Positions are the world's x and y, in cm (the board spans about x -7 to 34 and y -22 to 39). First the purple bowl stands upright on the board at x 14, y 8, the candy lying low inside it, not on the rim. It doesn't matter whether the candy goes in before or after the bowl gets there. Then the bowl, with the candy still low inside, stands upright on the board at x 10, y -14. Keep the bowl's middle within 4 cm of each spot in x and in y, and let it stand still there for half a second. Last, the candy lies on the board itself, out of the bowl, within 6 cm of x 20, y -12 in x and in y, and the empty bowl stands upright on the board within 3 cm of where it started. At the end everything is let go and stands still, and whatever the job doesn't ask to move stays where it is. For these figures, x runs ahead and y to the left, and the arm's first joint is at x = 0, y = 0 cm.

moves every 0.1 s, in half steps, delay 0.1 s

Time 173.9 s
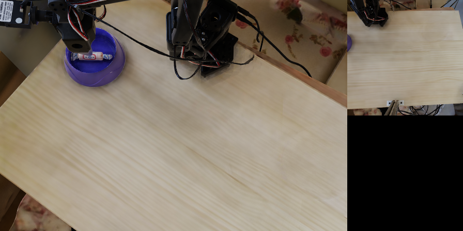C574 R464637322497600502498502400029

R496538498500508497500
R499542498500504497500
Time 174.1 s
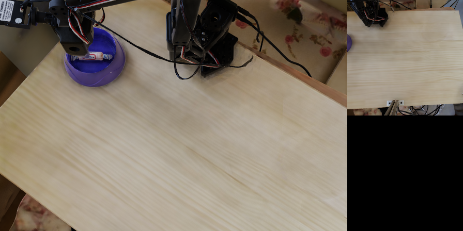C574 R463641322497600502494502400029

R503532498
R504520499
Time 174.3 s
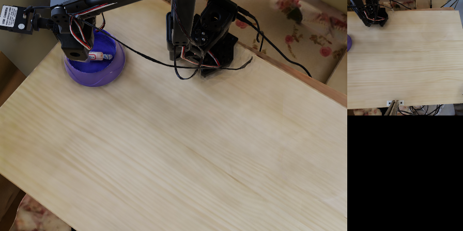C574 R463643322498600502493502400029

R502510499500500500470
R502504499500500497470
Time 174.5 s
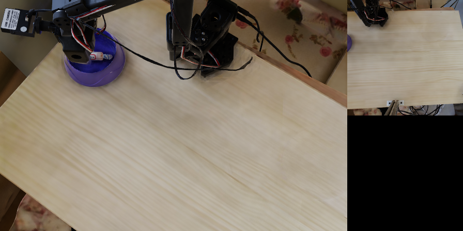C574 R463645322498600502493502400018

R502502499500500497482
R502502499500500500488
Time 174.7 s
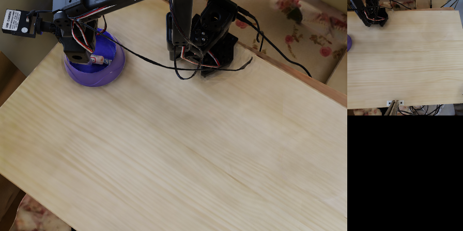C574 R463645322499600502493502400013

R502500499500500500488
R499500498500500500488
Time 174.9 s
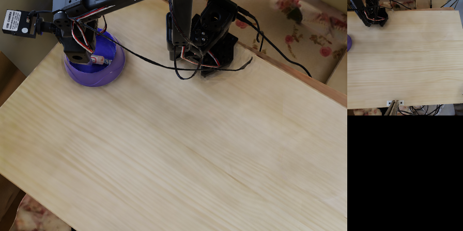C574 R463645322499600502493502400013

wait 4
R503488508500506500490
R506476515500510500490
R504464512500508500490
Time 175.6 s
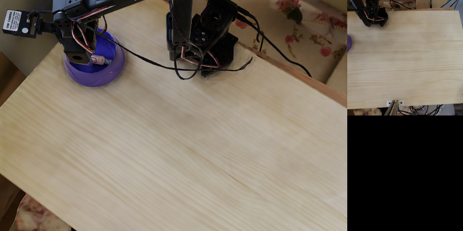C574 R464644323500600502492502400013

R499456508
R494452505
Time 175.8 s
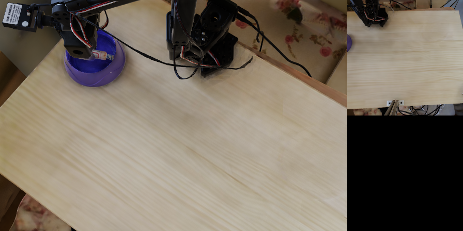C574 R465640323501600502490502400013

R495454504
R490470490499496506490
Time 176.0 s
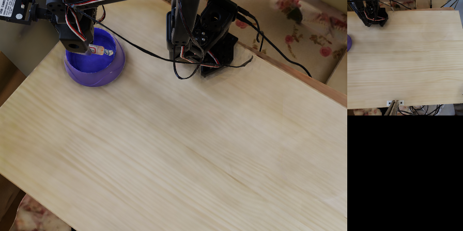C574 R465636323501600502490502400013

R485486476501492504490
R478496447500486503490
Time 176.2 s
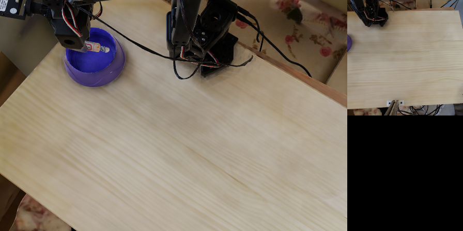C574 R463634321497600502492501400013

R470504425500482500490
R468510419500482500490
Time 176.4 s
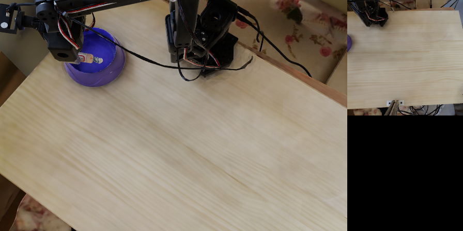C574 R459634313497600501498501400013

R468512419500486500490
R479514444500492500490
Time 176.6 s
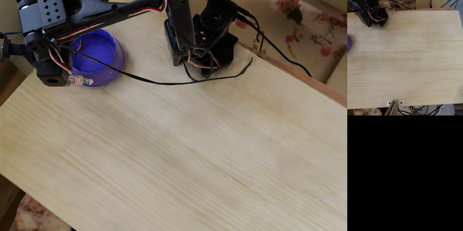C574 R457635307497600501502501400013

R485514466
R492522486
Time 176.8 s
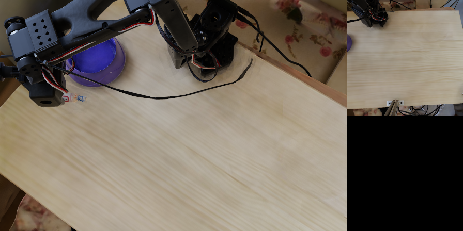C574 R455637301498600501504501400013

R496528495
R500534500
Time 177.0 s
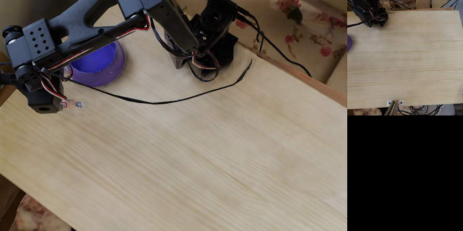C574 R454640300497600500504500400013

R504540502
R502530503
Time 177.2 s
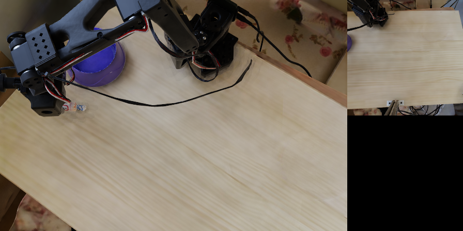C574 R454644300497600500504500400013

R501518502
R500508500
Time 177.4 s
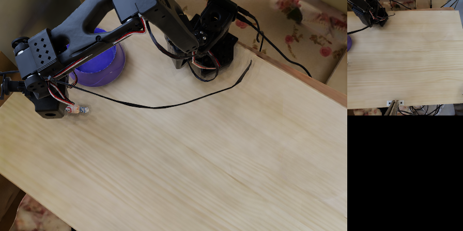C574 R454645300497600500504500400013

R501504502
hold
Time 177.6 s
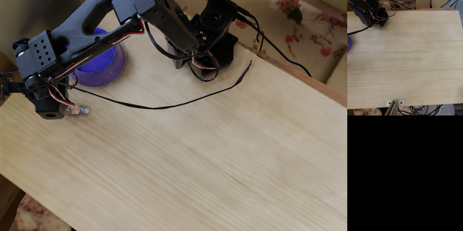C574 R454646300498600500504500400013

hold
hold
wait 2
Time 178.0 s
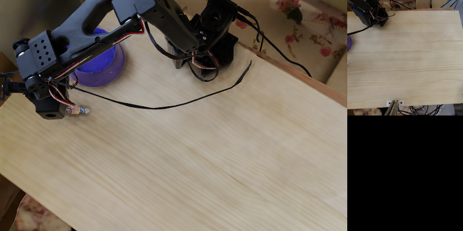C574 R454646300498600500504500400013

R500502500500498500516
R503504500502498499516
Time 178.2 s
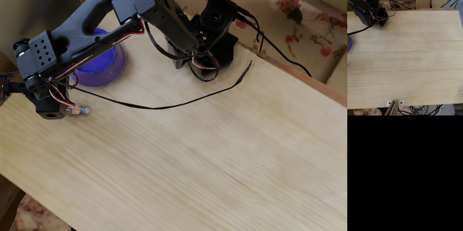C574 R454646300498600500504500400014

R502488499500498500513
R500472497
